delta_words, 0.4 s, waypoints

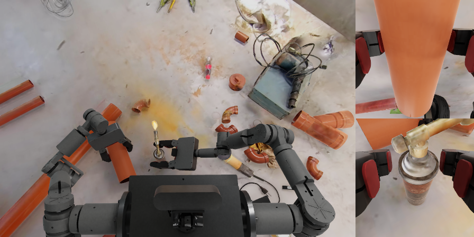R -149 1350 324, -81 58 12, 14 -1 99, 106. L -385 1400 345, 8 98 -16, 91 0 41, 101. Camera 1502, -1 92 38, 100 1 0

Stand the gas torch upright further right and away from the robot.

R right 11 down 35 away 5 L right 0 close 35
